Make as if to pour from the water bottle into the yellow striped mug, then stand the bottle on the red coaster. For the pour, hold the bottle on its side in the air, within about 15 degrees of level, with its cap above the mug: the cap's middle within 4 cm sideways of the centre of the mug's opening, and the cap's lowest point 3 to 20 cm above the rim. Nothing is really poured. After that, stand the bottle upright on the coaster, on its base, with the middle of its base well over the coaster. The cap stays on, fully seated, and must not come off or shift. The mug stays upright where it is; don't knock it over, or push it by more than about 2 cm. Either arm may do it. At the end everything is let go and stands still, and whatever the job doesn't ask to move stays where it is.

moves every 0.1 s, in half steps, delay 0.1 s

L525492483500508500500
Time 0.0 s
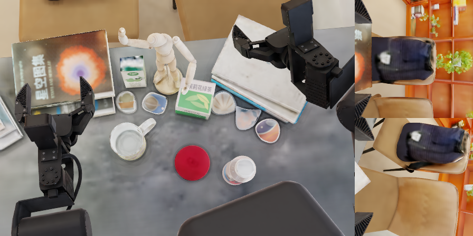C579 R542722349465558573590501543108e599714244 L435725316486530594599502514108e461713173

L551484468500518500500
L546486469498518499500e464474456
L544488468497516501500e459470459
L551484462499518502500
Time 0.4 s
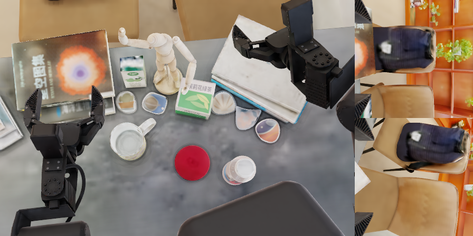C579 R542722349465558573590501543108e599714244 L444722310497530595600502503108e457709166

L563484458500522500500
L561488457498522499500
L561490457497522501500
L561488457499522502500
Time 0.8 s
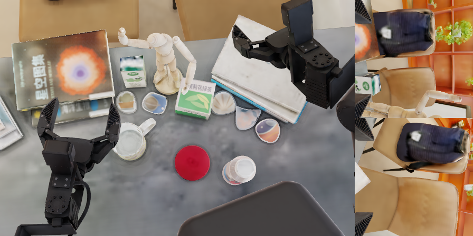C579 R542722349465558573590501543108e599714244 L456719302512531594599502487108e453703157

L561492457500522500500
L561496455498522499500
L561498455497522501500e473460468
L561500457497522501500e472460471
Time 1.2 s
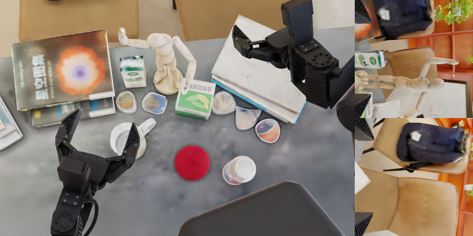C579 R542722349465558573590501543108e599714244 L467718295525531592596502474108e450697151

L563506456498524499500
L563506456498522499500
L562512453498522499500
L564514454498522499500
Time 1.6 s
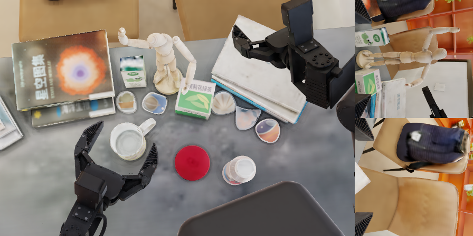C579 R542722349465558573590501543108e599714244 L481718285540532586590502457108e445689146

L561520455497522501500
L561524455498522499500
L559528456498522499500
L559530456496522499500
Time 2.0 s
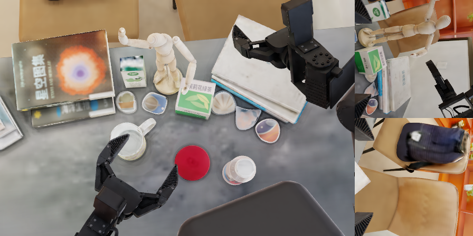C579 R542722349465558573590501543108e599714244 L493722277553533578583502444108e441685144

L558532458498520499500
L556536460498520499500
L554538457496520499500
L551540460497520501500
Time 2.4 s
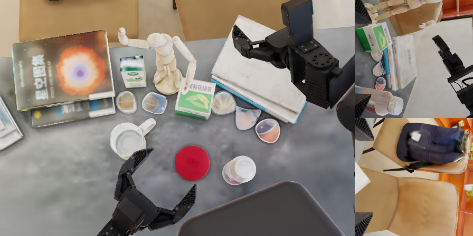C579 R542722349465558573590501543108e599714244 L503728270562533571575501434108e439684145

L551542462500518500500
L547540467500516500500
L531528477498512499500
L525522483498510499500
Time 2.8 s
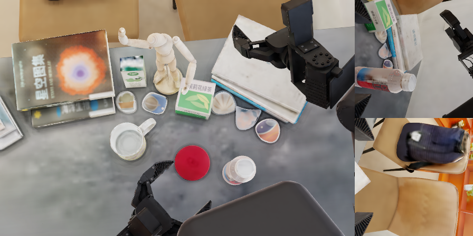C579 R542722349465558573590501543108e599714244 L512736263570534563567500425108e438685147

L522522486500508500500
L520522485500508500500
L516518489500506500500
L513514492
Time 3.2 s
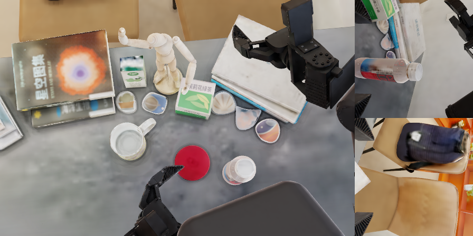C579 R542722349465558573590501543108e599714244 L516740260573534559562500422108e437687148

L511512491500504500500
L511510493
L508510494500504500500
L511510493
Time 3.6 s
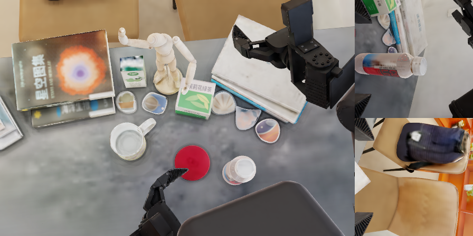C579 R542722349465558573590501543108e599714244 L519742258575534556560500420108e438688149

L508510494500504500500
L505504497
hold
hold
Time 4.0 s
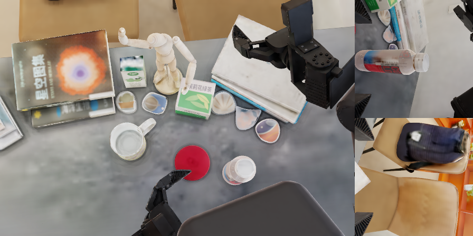C579 R542722349465558573590501543108e599714244 L520743257576534555559500419108e439689150

hold
L525510513
L550520527
L561520533
L558520536
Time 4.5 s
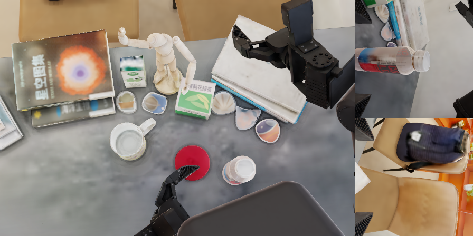C579 R542722349465558573590501543108e599714244 L527747261576535555559500419108e444695153

L559522539
L545516530
L537514527500500500473
L537518527500500500473
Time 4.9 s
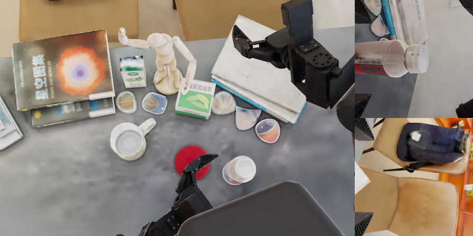C579 R542722349465558573590501543108e599714244 L536750267576535555559500419105e451703158

L527510520500500500460
L510504508500500500460
L499502502500500500460
L499500502500500500460
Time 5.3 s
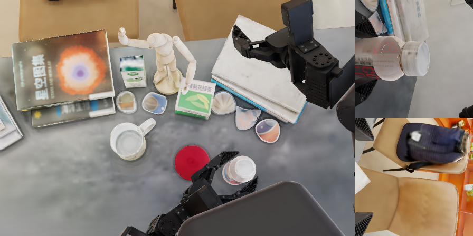C579 R542722349465558573590501543108e599714244 L540752270576535555559500419055e454705161

L499500502500500500460
L500500500500500500460
L500500500500500500460
L500500500500500500460
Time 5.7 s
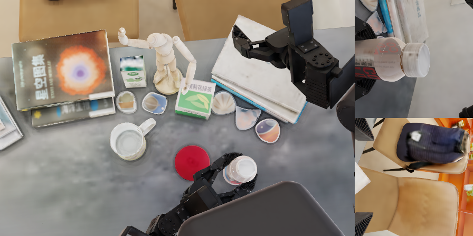C579 R542722349465558573590501543108e599714244 L540752270576534555559500419052e454705161

hold
L500480500
L500460500
L502434501
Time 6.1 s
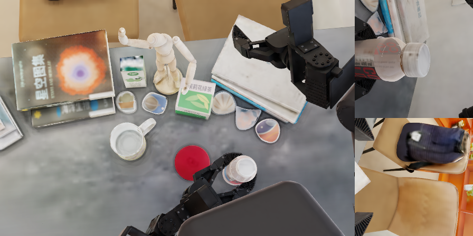C579 R542722349465558573590501543108e599714244 L540750270576535555559499419051e454705160

L502422501
L502446501
L502476501
L501498498
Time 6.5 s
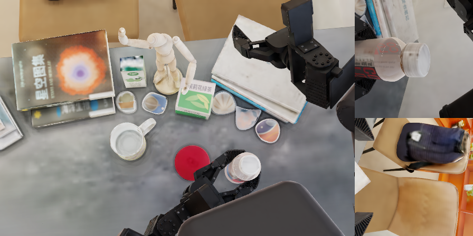C579 R542722349465558573590501543108e599714244 L540740270576535555559499419051e453704158

L501496498
L501496498
L500496500
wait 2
L478478508494496487490
L458460513488492473490
L443460519485488470490
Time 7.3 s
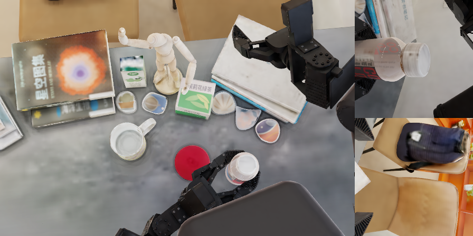C579 R542722349465558573590501543108e599714244 L538736270578531555559493420051e453703158

L443468519485488470490
L445472520485490470490
L447476518485490470490
L448484516482490471490
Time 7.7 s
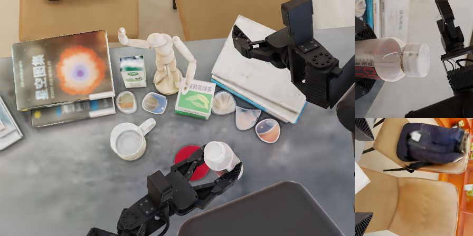C579 R542722349465558573590501543108e599714244 L526728274580517558560468427051e455702155

L451486515482490471490
L451488515483490469490
L453490516483490469490
L455496514483488469490
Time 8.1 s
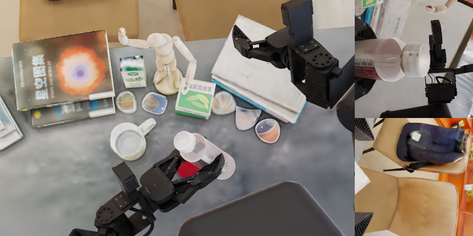C579 R542722349465558573590501543108e599714244 L518724276579507561555449434051e458702154

L458494513483490469490
L460496512481490468490e499502504
L460496514483490469490e492502506
L465500511483492469490
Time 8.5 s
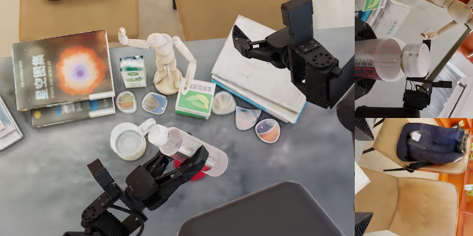C579 R542722349465558573590501543108e599714244 L509722279574495567543427447051e461702154

L465500511483492469490
L466498514483490469490
L466500512483490469490e495500503
L469500511483490469490e487498500
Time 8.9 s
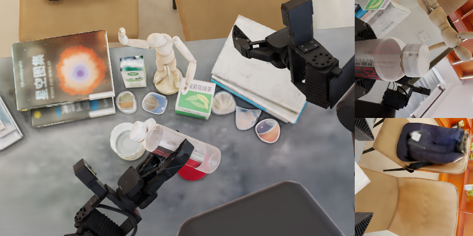C579 R542722349465558573590501543108e599714244 L503720282568486572527413458051e462703155

L472502509483492469490
L477500507483492469490
L478502508484492472490
L486502504490494480490e488496498
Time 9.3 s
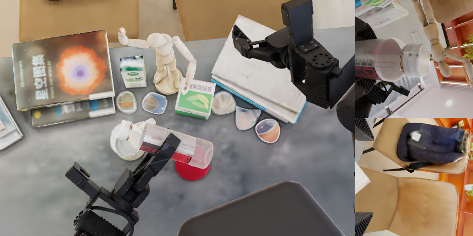C579 R542722349465558573590501543108e599714244 L498720283560482577512406468051e461703155

L494496500493498483490e478494497
L503490497493502483490
L505490497495502484490
L503492497496502486490
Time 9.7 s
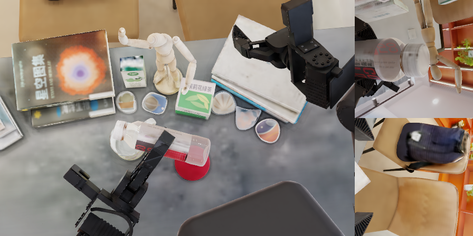C579 R542722349465558573590501543108e599714244 L496718284556478580499404473051e459702155

L503494499497500491490e485496499
L503496499498500493490e481496500
L505500497
L505502497
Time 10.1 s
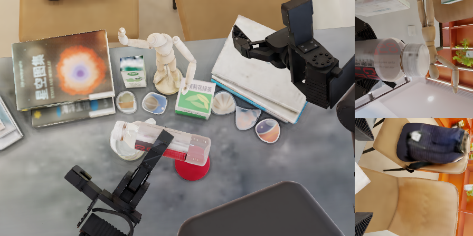C579 R542722349465558573590501543108e599714244 L497717284555476580494403474051e458702154

hold
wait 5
L507510498503500516490
L512518496507500530490
L515520494509500535490
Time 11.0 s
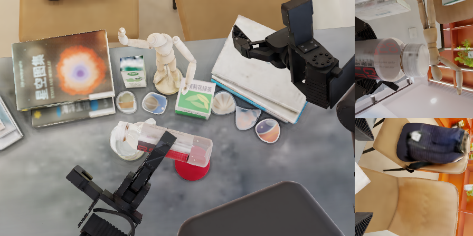C579 R542722349465558573590501543108e599714244 L498719283557480579505404472051e457702154

L517520493509500537490
L519520494509500537490
L519520494509500535490
L519520494509500535490
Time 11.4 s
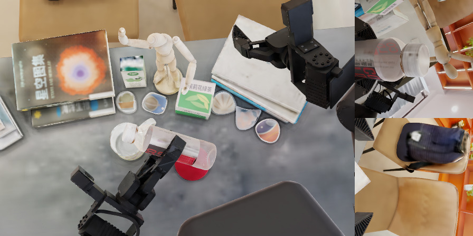C579 R542722349465558573590501543108e599714244 L501724282562490578529411466051e457700152

L520520492509500537490
L517520493509500537490
L517520493509500535490
L517520493509500535490
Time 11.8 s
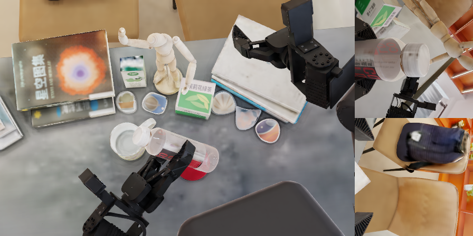C579 R542722349465558573590501543108e599714244 L504728281563501578549422461051e457699151

L519520494509500535490
L517518493509500537490
L517518493509498537490
L516518495509500535490
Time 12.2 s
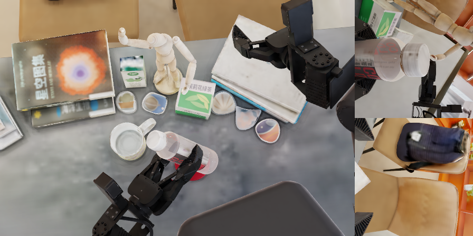C579 R542722349465558573590501543108e599714244 L507733280561513578568440457051e457697149

L516518495509500535490
L512518496511500535490
L515516494511500535490
L512520496509500535490
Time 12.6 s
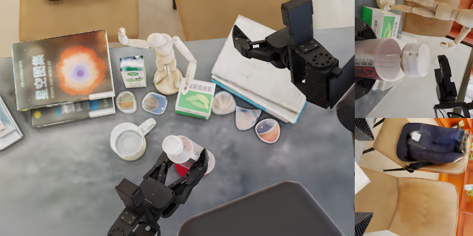C579 R542722349465558573590501543108e599714244 L510739279556524580582467453051e456696148

L511518497509500535490
L507518498511500535490
L506516500511500535490
L504520499506500525490
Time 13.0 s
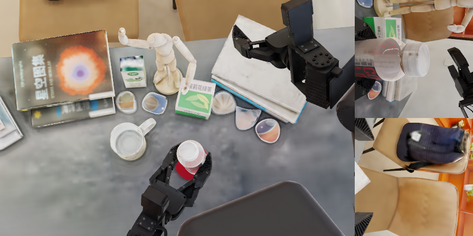C579 R542722349465558573590501543108e599714244 L512744278548533581587492452051e455696148

L504520499504500514490
L500518500503500509490
L499510502503500505490
L499508504
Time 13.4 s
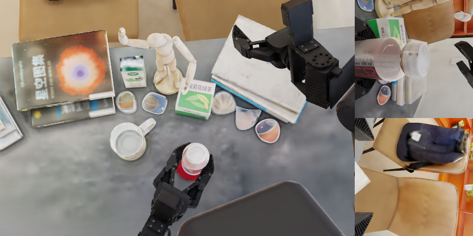C579 R542722349465558573590501543108e599714244 L512748277546535581587499451051e455697149

L499510504
L499512504
L497512503
L497506503
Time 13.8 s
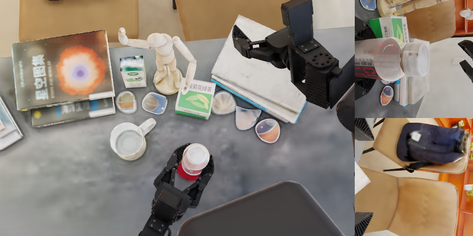C579 R542722349465558573590501543108e599714244 L512750277546535581587499451052e455697150

hold
hold
hold
hold
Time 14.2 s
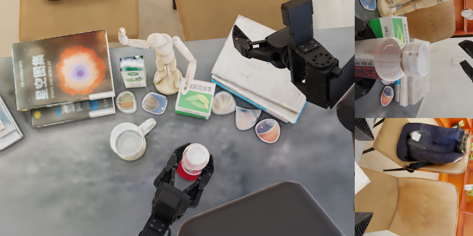C579 R542722349465558573590501543108e599714244 L512750278546535582587499451052e455697150

L497500501502498501530
L497500501502498501530
L500502500500500500527
L501502498499500502512
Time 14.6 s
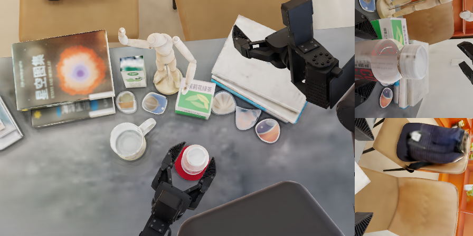C579 R542722349465558573590501543108e599714244 L512750278545534582588500452073e455698150

hold
hold
hold
hold
L487490475500500500527
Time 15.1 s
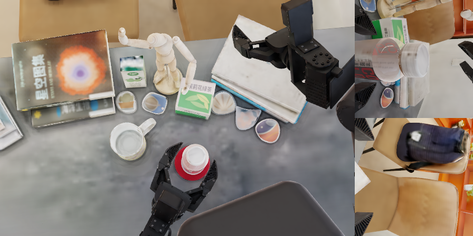C579 R542722349465558573590501543108e599714244 L512750278545534582588500452081e455697149

L474478451500500500527
L476486458498500499521
L472474451498500499509
L463456435
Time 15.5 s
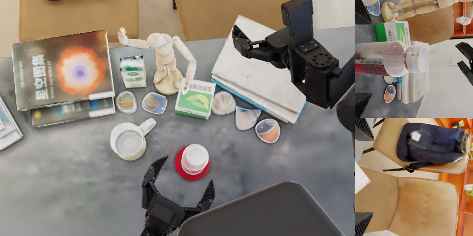C579 R542722349465558573590501543108e599714244 L507746270545534582588500452108e449687143

L465434434
L474420447
L486446472
L495484490
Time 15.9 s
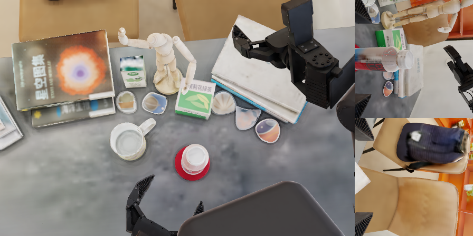C579 R542722349465558573590501543108e599714244 L502733259546534582588500452108e443674137

hold
hold
hold
hold
